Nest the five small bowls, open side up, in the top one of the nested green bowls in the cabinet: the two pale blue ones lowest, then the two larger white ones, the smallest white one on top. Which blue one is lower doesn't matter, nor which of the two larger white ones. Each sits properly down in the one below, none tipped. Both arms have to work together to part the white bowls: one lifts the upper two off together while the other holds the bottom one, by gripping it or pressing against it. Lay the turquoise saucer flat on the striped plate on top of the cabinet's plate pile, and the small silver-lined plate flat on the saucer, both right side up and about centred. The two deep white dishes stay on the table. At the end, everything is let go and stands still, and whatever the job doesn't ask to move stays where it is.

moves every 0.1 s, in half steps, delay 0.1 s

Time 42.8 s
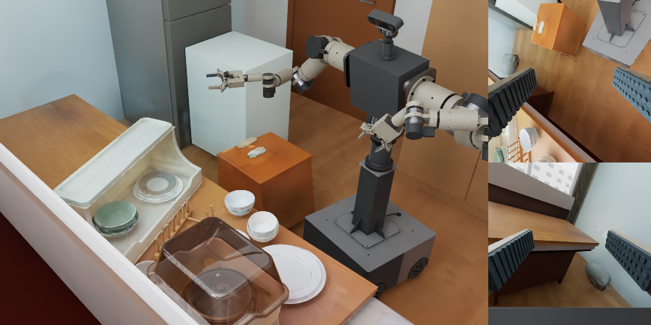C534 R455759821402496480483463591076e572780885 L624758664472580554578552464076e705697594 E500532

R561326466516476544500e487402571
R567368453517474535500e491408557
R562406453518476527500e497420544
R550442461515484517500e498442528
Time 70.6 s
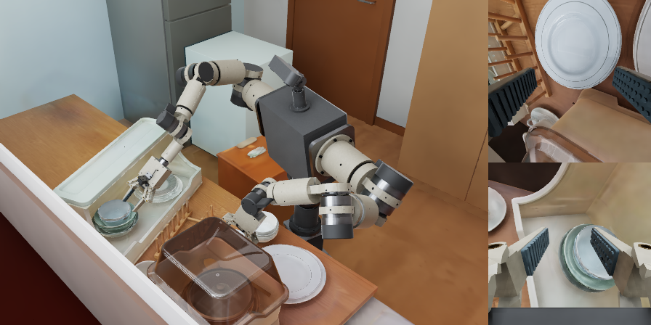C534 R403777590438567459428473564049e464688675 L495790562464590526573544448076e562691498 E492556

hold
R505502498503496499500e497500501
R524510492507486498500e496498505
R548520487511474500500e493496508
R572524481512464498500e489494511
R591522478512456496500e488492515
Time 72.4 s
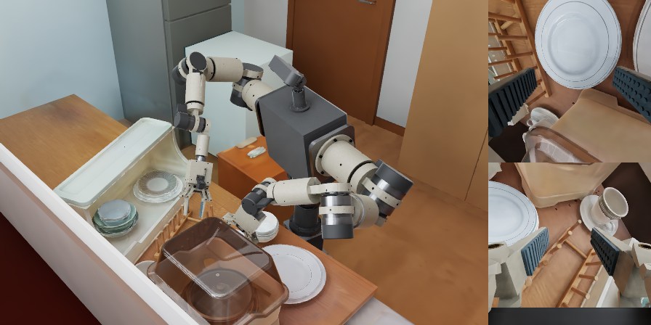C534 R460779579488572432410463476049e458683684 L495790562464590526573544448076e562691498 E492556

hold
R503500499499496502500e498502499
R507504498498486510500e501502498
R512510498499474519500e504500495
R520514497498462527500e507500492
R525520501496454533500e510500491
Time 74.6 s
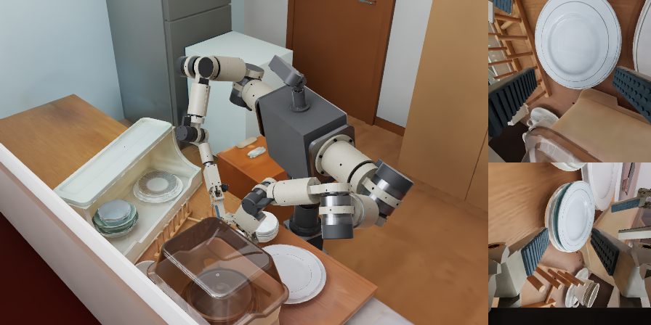C534 R484792592525563427520422440049e464684678 L495790562464590526573544448076e562691498 E492556

R501504496 L501506498500500500464
R505508493 L501510498500500500472
R504512491 L503516497500500500490
R504512491 L503520497
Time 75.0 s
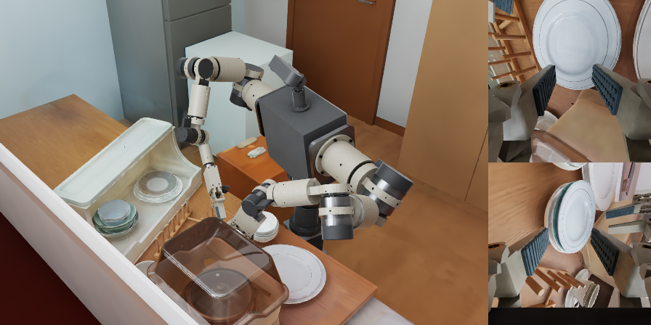C534 R485793591525563427521422440049e464685678 L495792562464590526573544448040e562692498 E492556

R504512491 L503522497
R503508493e487514499 L504522495
R501504496e486510503 L504522495
L503520497498500499500
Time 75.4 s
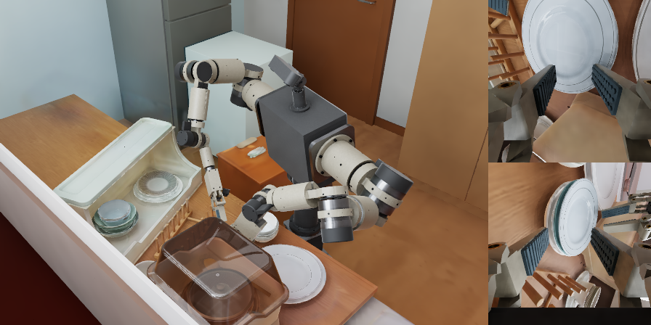C534 R485795589525563427521423440049e463687677 L495797561464590526573544448040e561694498 E492556

L503520499
L500516500
L500514500e496514494
L499512504e495514496
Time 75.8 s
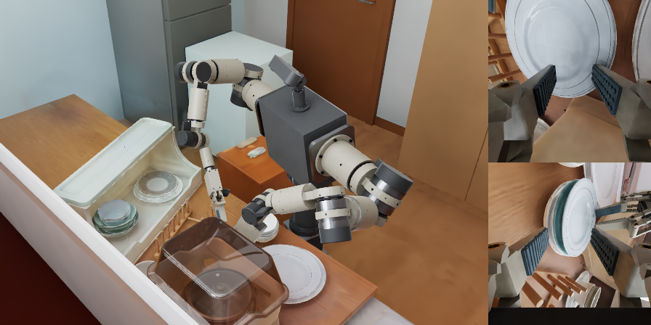C534 R485795589525563427521422440049e462688677 L496801561464590525573543448040e559695498 E492556

R501500498 L497508507
R501502496 L494510509
R502502494 L494512510
R504504489 L494510510
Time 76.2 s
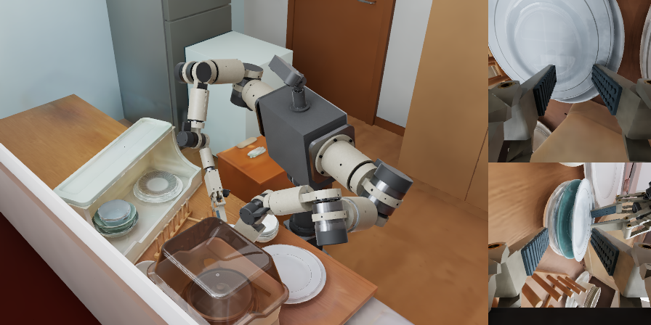C534 R485795589525563427521422440049e462688676 L495803562464590525573544448040e557697499 E492556

R506506485e493514495 L494508510
R507506483498500499492e491516494 L496508509
R507508481498500499492 L498506506
R507510483500500500495
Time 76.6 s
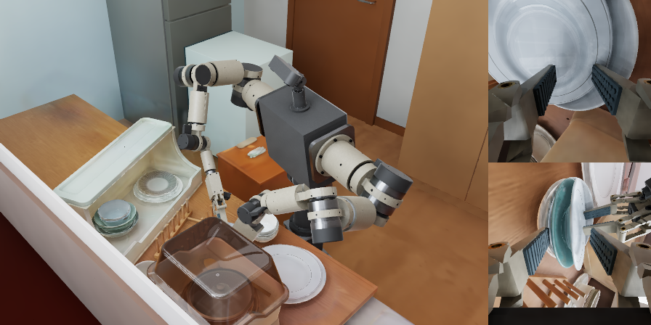C534 R487797585525563426521422441045e462691675 L493804564464590525573543448040e555698501 E492556

R506506485
R504504491501500498487
R504504495501500498487
R503504499500500500484e485508505
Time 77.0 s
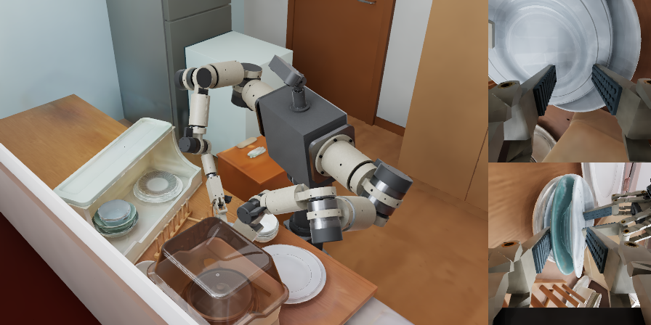C534 R488798583525563426520422441035e462693673 L493805565464590525573543448040e554698502 E492556

R499502502500500500490e481508510
R499500504500500500488
R499502504500500500492
R499504504500500500491 L500498500
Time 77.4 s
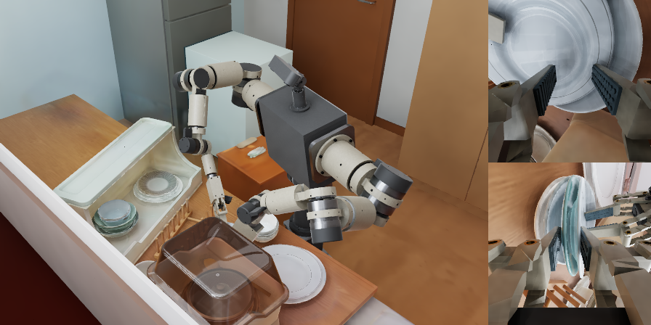C534 R488799583525563426521422441019e460694674 L493805565464590525573543448040e554698502 E492556

R499504504500500500493
R499502504500500500484 L500494500
R499502504500500500485 L500492500
R499502502500500500487 L500488500
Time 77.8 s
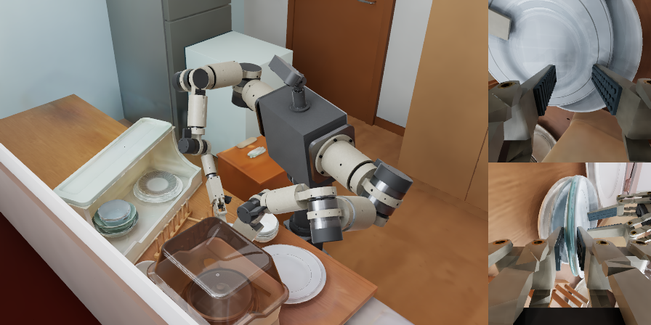C534 R487799584525563426521422441013e459694675 L493804565465590525574543448040e555697501 E492556

R499502502500500500488e487508506 L500482500
R500502500501500498489e487508506 L501480498
R500500500501500498490 L499478497
R500500500500500500490 L501478496
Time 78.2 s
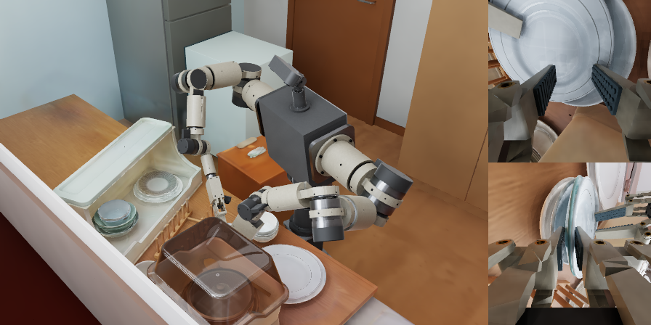C534 R487800585526563427521422441010e458695676 L494800564465590525574543448040e556696501 E492556

R500500500500500500490 L505480493
L507482488
L508484484
L504492491
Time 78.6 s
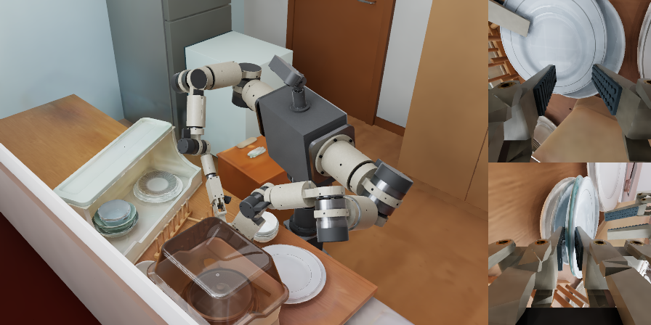C534 R487800585526563427521422441010e458695676 L495796562465590525574543448040e559694499 E492556

L503492493
L507490488
L506490490
L506490491
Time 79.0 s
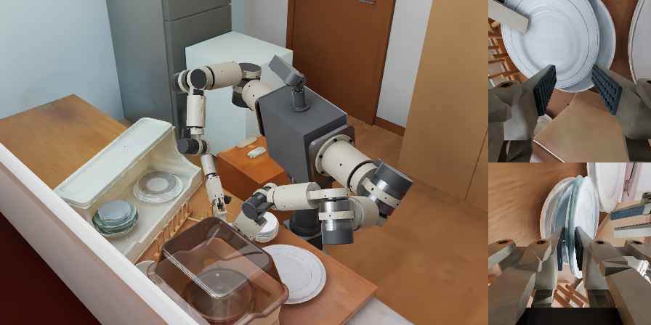C534 R487800585526563427521422441010e458695676 L496794560465590525574543448040e562694496 E492556

L506490491e513508484
R500498500 L504492491e513510484
L503494493
R501498498 L505494493
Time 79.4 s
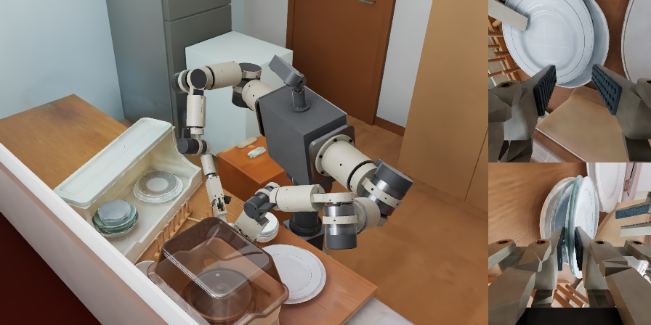C534 R487800585526563427521422441010e458695676 L497793558465590525574543448040e564695494 E492556

R500498500e491502505 L505494493
R500496500e491502505 L503494493
R501496498 L502494494
R500496500 L503494497
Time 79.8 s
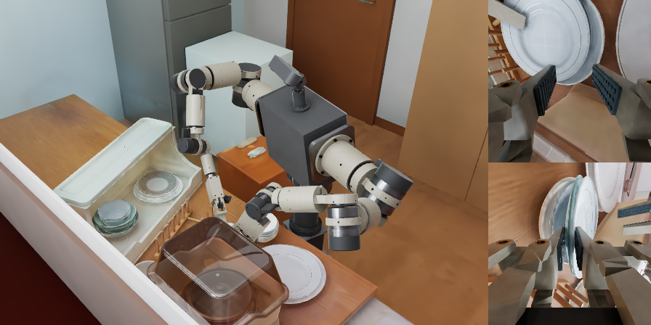C534 R487799585526563427521422440010e457695676 L498791557465590525574543448040e566695492 E492556

L503496497
L501498496
R500494500 L503494493
R500488500 L507490488
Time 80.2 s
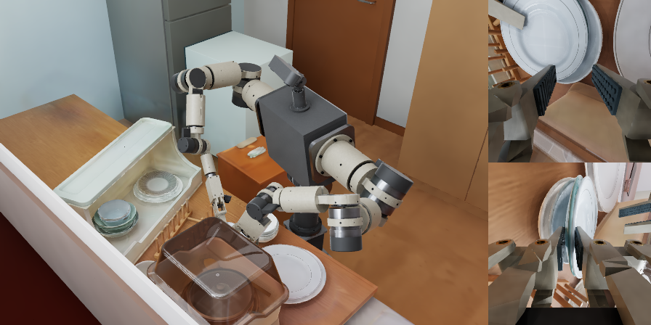C534 R487799585526563427521422441010e457695676 L499791556465590525574543448040e567695491 E492556

R500490500 L506490491e514508486
R500494500 L502494494e509510488
hold
hold
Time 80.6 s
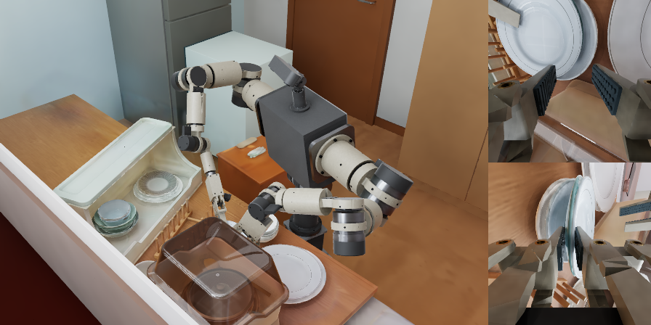C534 R487797585526563427521422441010e458693677 L500789554465590525574543448040e569696489 E492556

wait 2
R500492500
R500484500
R500470504500502500490
R502458512
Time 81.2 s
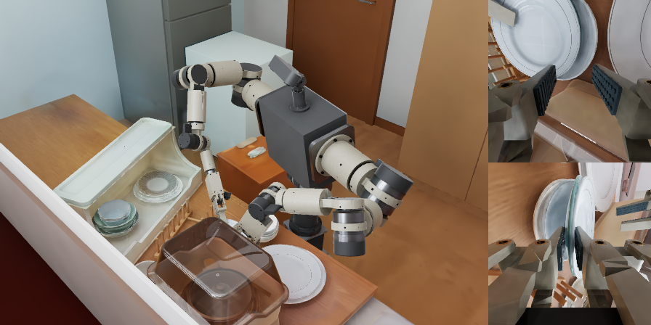C534 R487794585526563427520422440010e459690678 L500789554465590525573543448040e569696489 E492556

R502444522497506501490
R503434531499508502490
R502428539500510500490
R503424546498512499490
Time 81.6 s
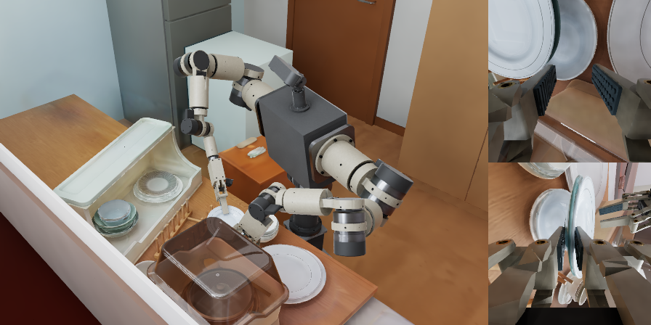C534 R488782591522563425518422440010e461679686 L500789554465590525573543448040e569696489 E492556

R502424550499512502490
R502424550499512502490
R502424550500512500490
R502424548500512500490
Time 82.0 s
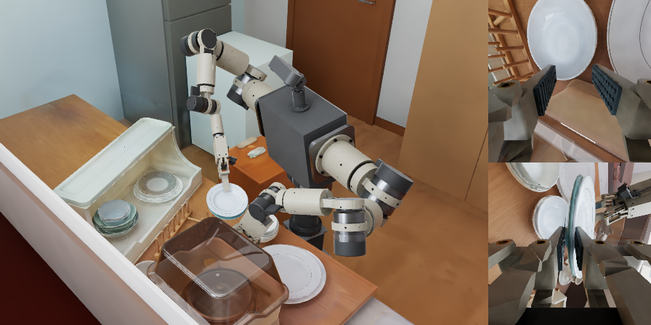C534 R489765602515563424512422438010e467665701 L500789554465590525573543448040e569696489 E492556

R505434541497510501490e512468578
R504444534497508501490e499484568
R501462524500506500490
R503474514
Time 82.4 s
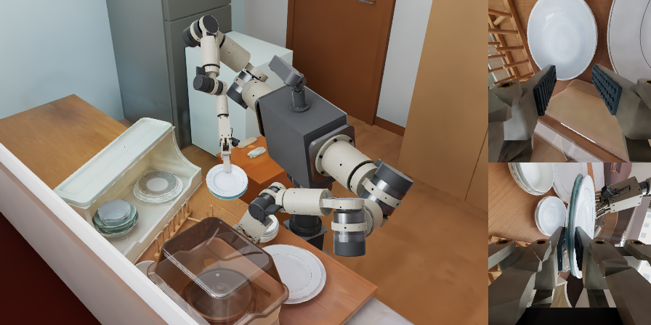C534 R489752611509563423507422437010e467659717 L500789554465590525573543448040e569696489 E492556

R502488507
hold
hold
hold
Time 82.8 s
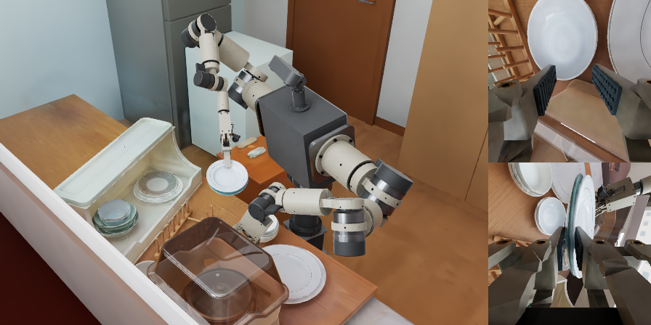C534 R490750612508563423506422438010e465660720 L500789554465590525573543448040e569696489 E492556

R496502500500504500490e510494497
R485510500504508500490e510496491
R468522500512516498490e494504487
R458528498513524494490e494506478
R449532499513528494490e497506475
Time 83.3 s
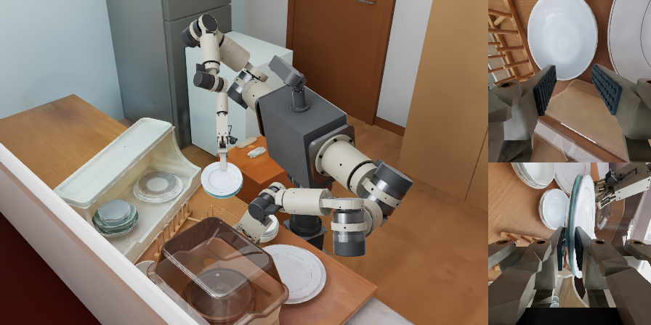C534 R484754612502567426498426433010e467659718 L500789554465590525573543448040e569696489 E492556

R439534502516534493490e497508471
R430532502516542493490e498508467
R425530505515546495490e498510462
R424526508512550496490e498512461
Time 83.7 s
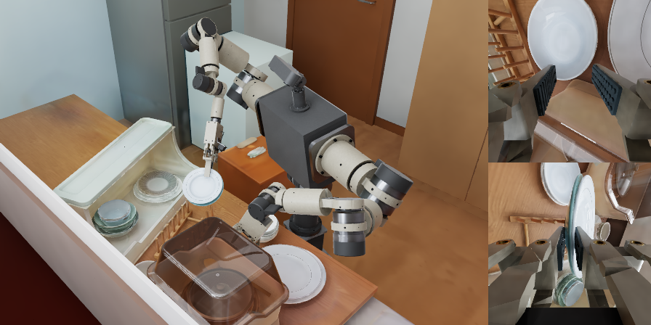C534 R469761613484576437474435429010e466661711 L500789554465590525573543448040e569696489 E492556

R425520511508552497490e500512461
R427512512505552498490e500514463
R431506516502554501490e500514463
R438500516499552502490e501514464
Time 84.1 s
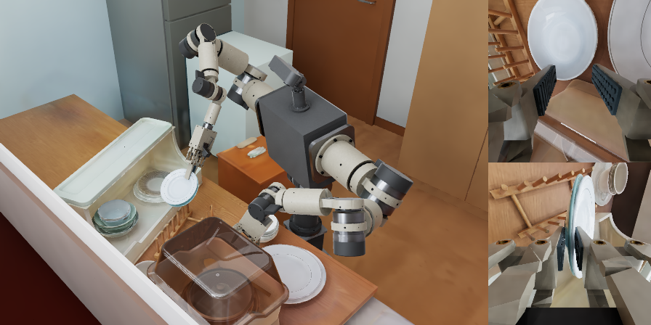C534 R452765616462580453445440442010e466664703 L500789554465590525573543448040e569696489 E492556

R446496517497548501490e502514468
R454494518495544502490e503512471
R462492515494538504490e504512474
R471492512496530505490e503510477
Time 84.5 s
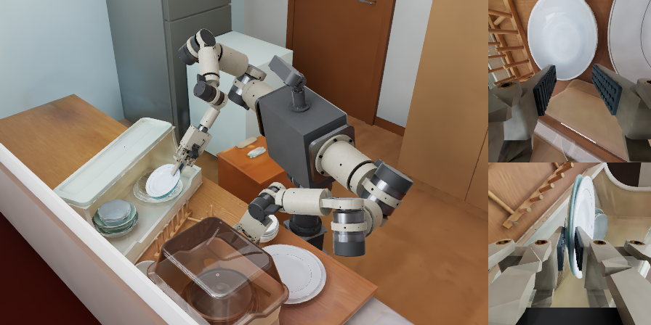C534 R440764621446578468429437468010e466667697 L500789554465590525573543448040e569696489 E492556

R481494510497522503490e502508484
R491496505497512501490e501504492
Re501500498
hold
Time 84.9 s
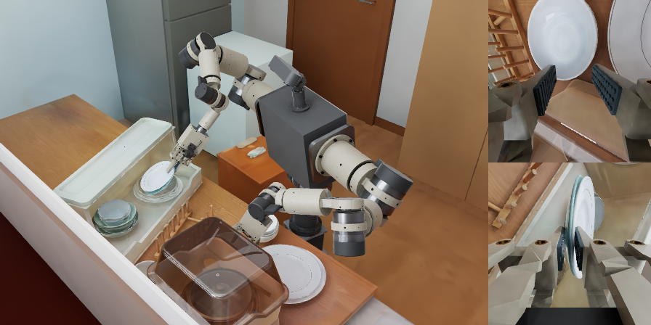C534 R436763622440576475427435479010e466668693 L500789554465590525573543448040e569696489 E492556

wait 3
R492504503500504500490e498504495
R477514510500516500490e488520482
R461528521502532501490e477540465
R453542533503544503490e472558452
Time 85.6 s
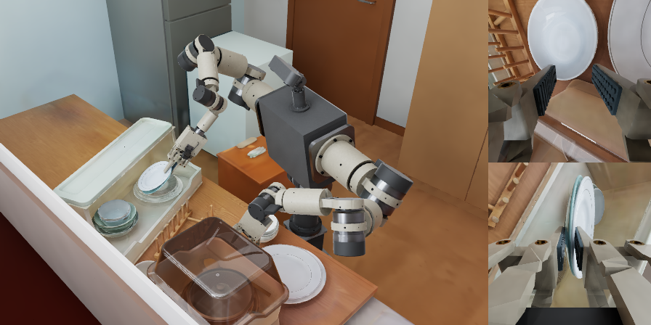C534 R432765625438576481425435487010e464672691 L500789554465590525573543448040e569696489 E492556

R453554544503554503490e467574446
R461560555505560504490e470586445
R473560569505562509490e476590447
R490556575506560511490e482592452
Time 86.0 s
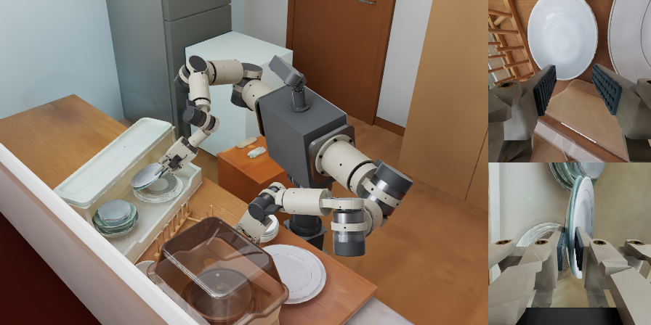C534 R422776636433573513429431518010e458688680 L500789554464590525573543448040e569696489 E492556

R505548575511554511490e490586460
R515538566511546511490e496576466
R517528550509534510490e501558477
R512516529505520504490e501534487
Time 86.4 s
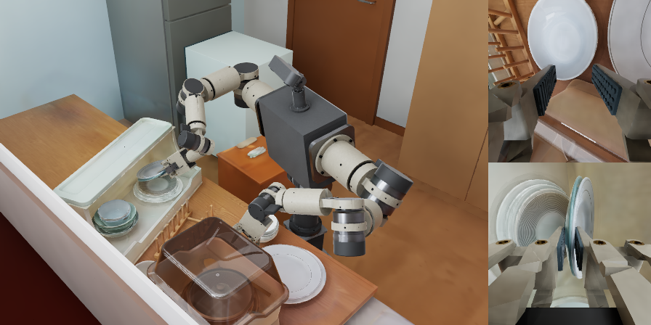C534 R422785652437564544448423538010e455705672 L500789554464590525573543448040e569696489 E492556

R506506511502506501490e499512497
hold
hold
hold
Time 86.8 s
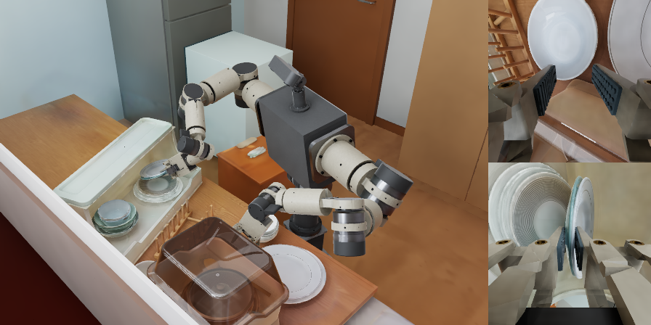C534 R423787655439563548451422539010e456709670 L500789554464590525573543448040e569696489 E492556

hold
R500502500
R500506500
R501512498
R501516498e512496492
R503518499500502500506e514496491
R501516498
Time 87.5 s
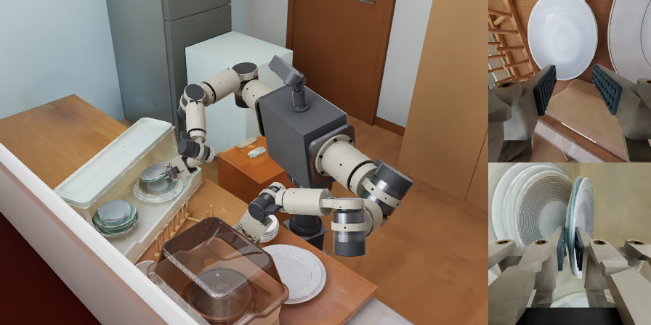C534 R424789654439563549451422539010e457709669 L500789554464590525573543448040e569696489 E492556

R503520497500500500508
R506520496
R503518497500500500514
R503518499
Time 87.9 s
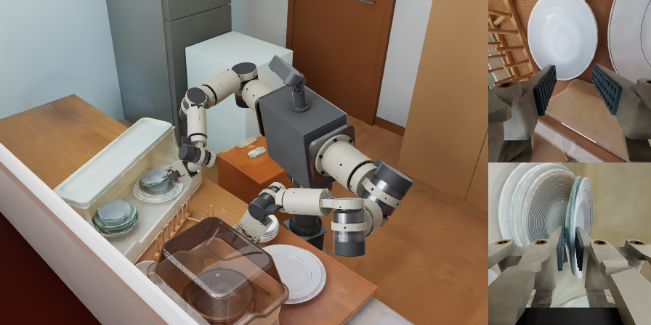C534 R424794654440563549451422540012e458712667 L500789554464590525573543448040e569696489 E492556

R503518499500500500496
R501518498500500500490
R501516498500500500493
R503512499
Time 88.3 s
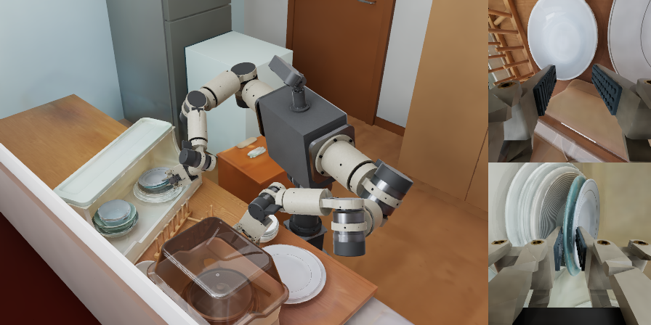C534 R425797654440563549451422540014e458715667 L500789554464590525573543448040e569696489 E492556

R500506500500500500506
R497502501500500500506
R500500500500500500510
R503498499500500500507
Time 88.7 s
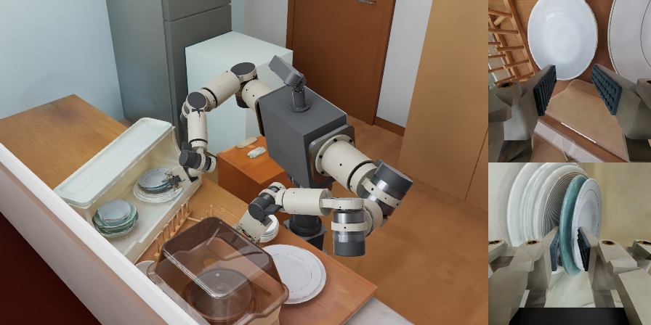C534 R425799654440563549451422540020e458716666 L500789554464590525573543448040e569696489 E492556

R506498496
R509500493
R513500490
R516500487
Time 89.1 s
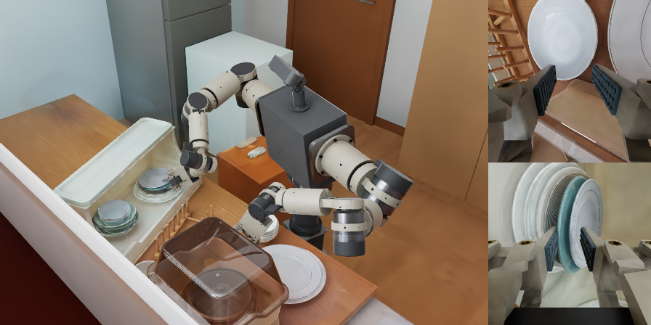C534 R426798652439563549451422540025e460716665 L500789554464590525573543448040e569696489 E492556

R516496487
R516490487
R513476490500496500510
R509462493500496500510
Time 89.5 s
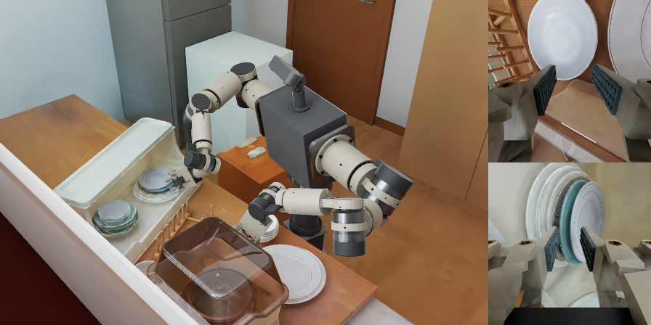C534 R429796650439563549451422539026e462715664 L500789554464590525573543448040e569696489 E492556

R504442495500492500507
R501426496500484500500
R497412497500478500500
R497406497500474500500
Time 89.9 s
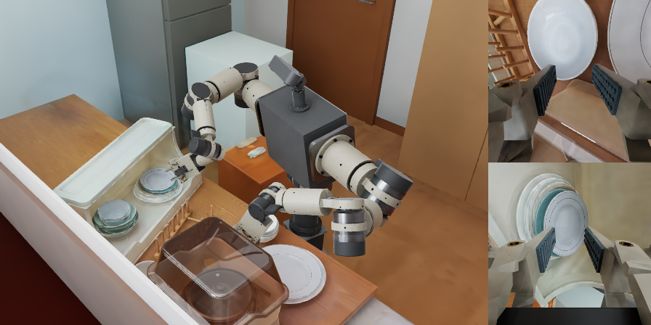C534 R430782649435563543447422534034e462704667 L500789554465590525573543448040e569696489 E492556

R498416499499476502500e512410539
R498428499500478500500e519416538
R496448500500484500500
R500468500497492501500
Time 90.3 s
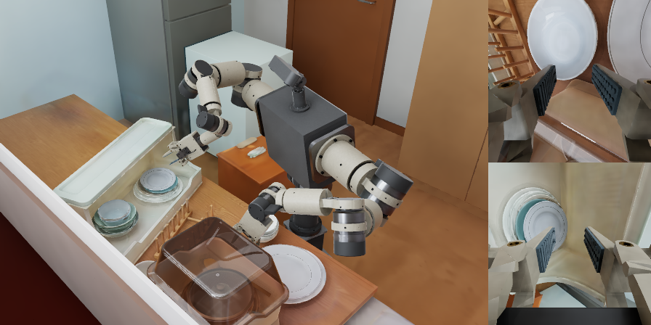C534 R430765649429563531442422524034e464687675 L500789554464590525573543448040e569696489 E492556

R500484500
Re508490501
Re509494499
hold
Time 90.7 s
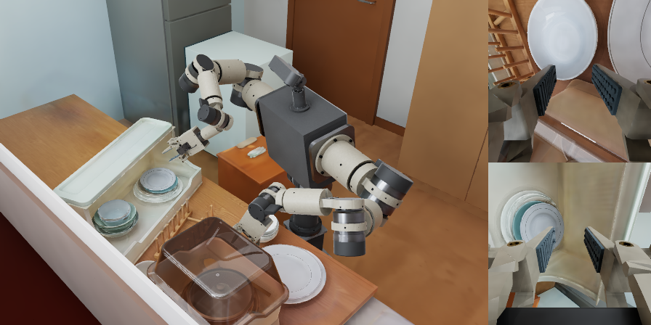C534 R430762649428563528442422524034e465683677 L500789554464590525573543448040e569696489 E492556

hold
hold
L511504511505500498500e501504496
L537512536515498489500e500512494
L566520567527496476500e497522490
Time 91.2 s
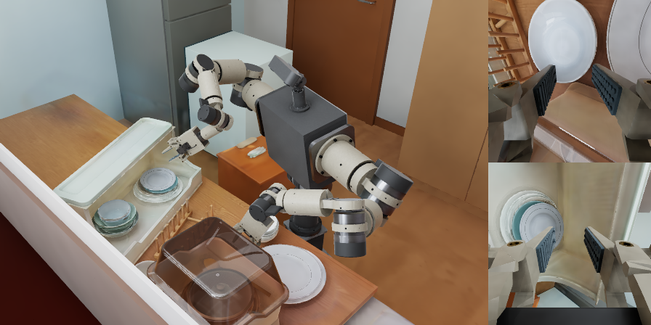C534 R430762649428563528442422524034e465683677 L502790556466590528575544450040e569697489 E492556

L587518590537494467500e494530489
L598508599541490460500e496536488
L598494599542488459500e496538488
L589482591540488460500e498536488
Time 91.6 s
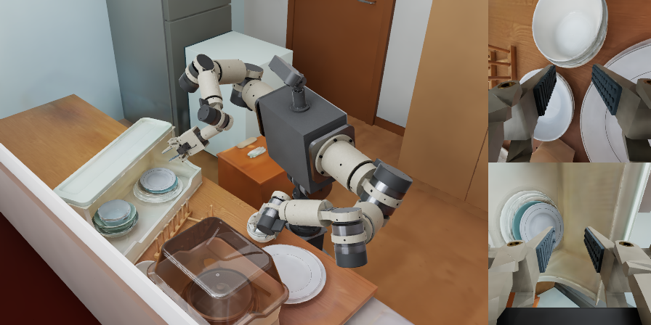C534 R430762649428563528442422524034e465683677 L522792577487584553588534467040e569703486 E492556

L571476576534486462500e497532490
L550478554526488472500e498526493
L529486531516494482500e500516496
L509496510505498493500e498506499
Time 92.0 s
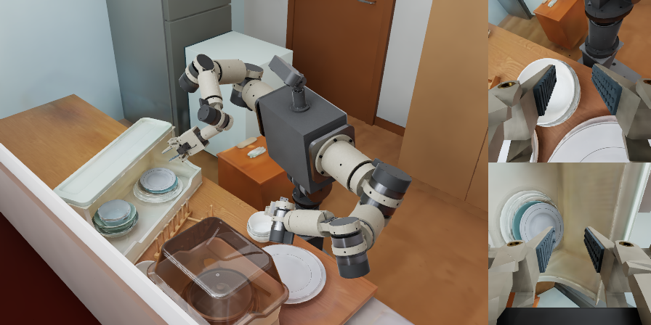C534 R430762649428563528442422524034e465683677 L536787591501571571597517481040e568710484 E492556

hold
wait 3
R503504499503498499500e500502500
R506510500504496495500e498502499
R512518503506494490500e495502502
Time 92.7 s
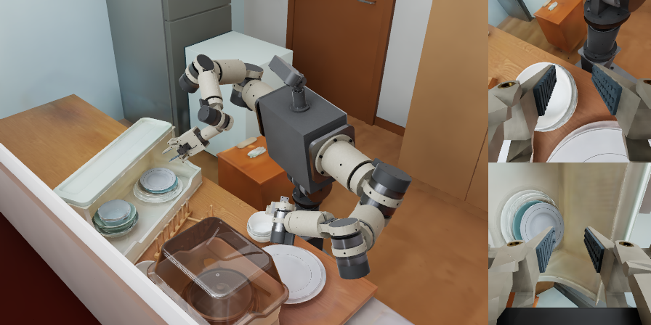C534 R431763648428563528441423522034e465683677 L536787592502570571597515482040e568710484 E492556

R518528503508492484500e495504502
R525536503511490478500e492504503
R531542504512488475500e490506503
R538548502514484471500e490508503
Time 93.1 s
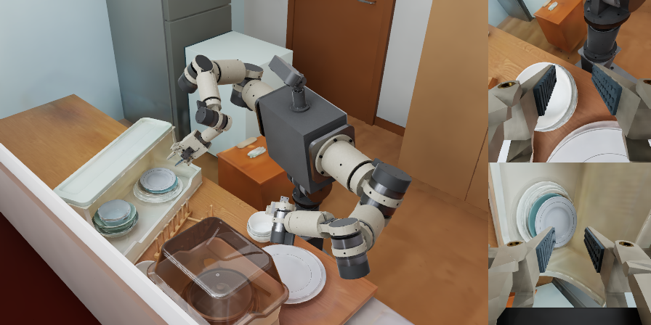C534 R435770649436571528429431512034e463684677 L536787592502570571597515482040e568710484 E492556

R546552503513482467500e488508504
R552554504512480464500e485508505
R559552502513478462500e485510505
R566552501512476459500e485512505
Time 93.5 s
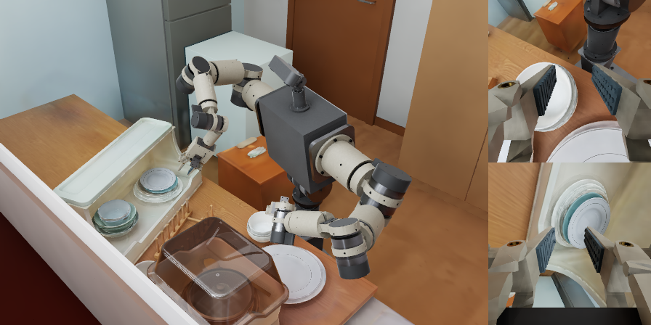C534 R447782649453584528412453493034e461686678 L536787592502570571597515482040e568710484 E492556

R572552498507474455500e483512506
R579546497505474455500e482512508
R583540492502474456500e485514505
R584536488499472454500e483514506
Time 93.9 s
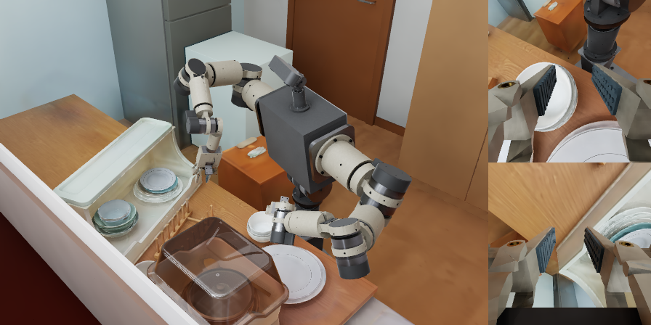C534 R464793648479594525405486472034e457688680 L536787592502570571597515482040e568710484 E492556

R584530484494472455500e482514508
R583524479491474458500e482514508
R583516475486476458500e482516508
R579508469484478459500e481516510
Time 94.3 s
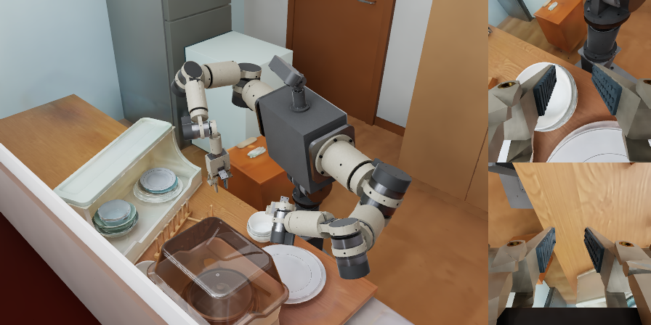C534 R484799644508598518414516451034e453692681 L536787592502570571597515482040e568710484 E492556

R572502464481478462500e484516509
R566498457477482465500e484516509
R558494456476484469500e484516509
R549490453472486472500e483516510
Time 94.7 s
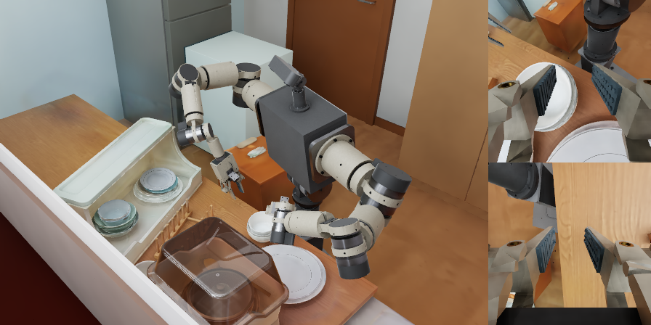C534 R500799634535594505430529434034e449695683 L536787592502570571597515482040e568710484 E492556

R539488451473490476500e485516511
R530488452473492481500e486516509
R522488451472494484500e486514509
R513488451473496487500e488514508
